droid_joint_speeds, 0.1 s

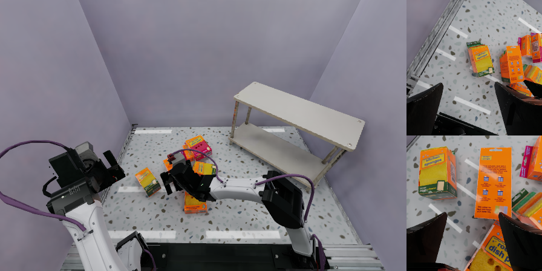R joints 67 119 86 2 21 20, 279 194 110, 65 58 -49, 61 -78 -12, 87. L joints 37 48 67 -59 15 -4, 200 398 269, 75 24 -62, 45 -86 22, 87. Camera -120 45 809, 70 2 -72, 1 -100 -2

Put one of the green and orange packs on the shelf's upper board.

[0.09, 0.30, 0.29, 0.10, 0.09, -0.10, 0.00, 0.21, 0.07, 0.02, -0.05, -0.04, 0.15, 0.00]
